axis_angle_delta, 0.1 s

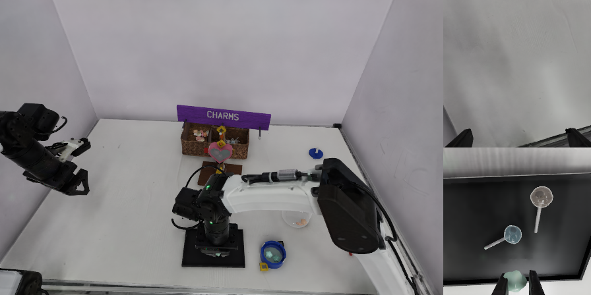R 151 -10 33, -2 -3 -100, -2 -100 3, 16. L 249 375 178, 24 -8 -97, -33 -94 0, 84. Camera -163 -11 691, 75 0 -67, 2 -100 2

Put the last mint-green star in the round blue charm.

right position: 0.2 0.5 1.3; rotation: 0.86 -0.51 0.00 1.9; gripper: 1.1
left position: 0.0 0.0 0.0; gripper: 8.4
